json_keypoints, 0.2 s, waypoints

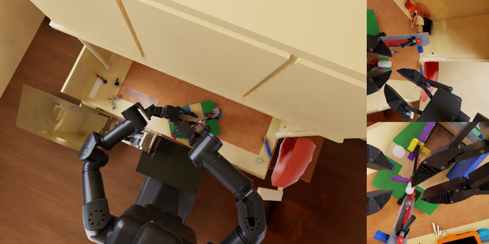R 523 -35 153, 42 -4 -91, 85 -33 40, 33. L 551 32 169, 20 -94 -27, -98 -21 0, 22. Camera 413 46 1126, 11 4 -99, 38 -93 0
{"right": {"points": [472.9, -30.0, 262.0, 500.0, -26.1, 142.2, 545.5, -43.6, 163.7]}, "left": {"points": [526.8, 145.0, 201.4, 530.5, 27.6, 169.0, 571.8, 36.5, 169.0]}}

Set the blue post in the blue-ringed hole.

{"right": {"points": [481.9, -40.2, 263.2, 504.3, -44.0, 142.4, 552.6, -53.5, 163.5]}, "left": {"points": [524.8, 145.8, 201.8, 528.6, 28.3, 169.4, 570.6, 37.5, 169.5]}}
